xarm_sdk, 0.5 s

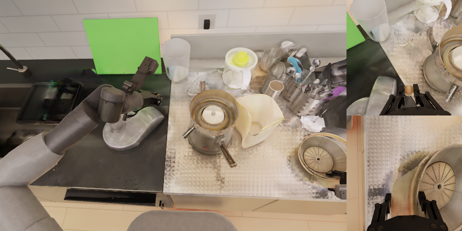R 317 -543 41, 37 35 -86, 90 8 42, 50. L 540 127 300, 62 -33 -71, -47 -88 0, 16. Camera 99 3 911, 50 9 -86, 5 -100 -7
right.set_servo_cartesian([317.3, -543.2, 41.1, 153.8, -16.8, 103.1])
right.set_gripper_position(588)
left.set_servo_cartesian([539.6, 126.6, 299.8, 179.9, -45.1, -28.0])
left.set_gripper_position(192)

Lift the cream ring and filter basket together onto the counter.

right.set_servo_cartesian([313.4, -543.9, 38.3, 155.2, -16.6, 102.8])
right.set_gripper_position(733)
left.set_servo_cartesian([539.8, 126.7, 300.1, 179.9, -45.1, -28.0])
left.set_gripper_position(0)
